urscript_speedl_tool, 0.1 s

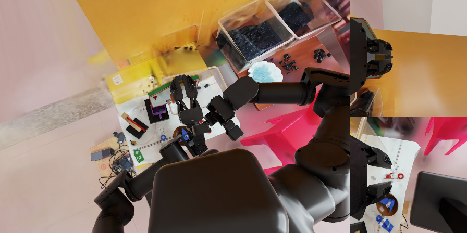R 175 831 196, 0 100 0, -80 0 -60, 47. L 23 546 291, -26 -26 93, 96 0 27, 16. Camera 900, 1 96 27, 100 -1 0

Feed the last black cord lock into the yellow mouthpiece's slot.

speedl(in_tool([0.002, 0.004, 0.008, 0.00, 0.00, 0.00]), a=5) # right
rq_move(108) # right
speedl(in_tool([0.000, 0.000, 0.000, 0.00, 0.00, 0.00]), a=5) # left
rq_move(255) # left
